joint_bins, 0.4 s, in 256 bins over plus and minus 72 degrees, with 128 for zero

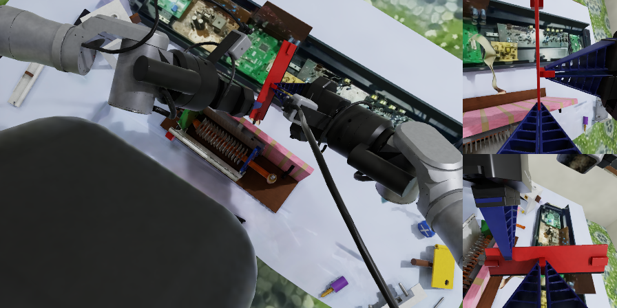R joints -73 -55 96 -83 -5 -29 -60, 416 -3 260, 11 89 -43, 89 10 44, 8. L joints -44 54 -59 -120 37 46 12, 375 13 240, 44 -54 -72, -17 -83 53, 3. Camera 145 -71 989, 15 10 -98, 54 -84 0

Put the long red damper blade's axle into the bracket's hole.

128 128 128 128 128 128 128 0 128 128 128 128 129 128 128 38
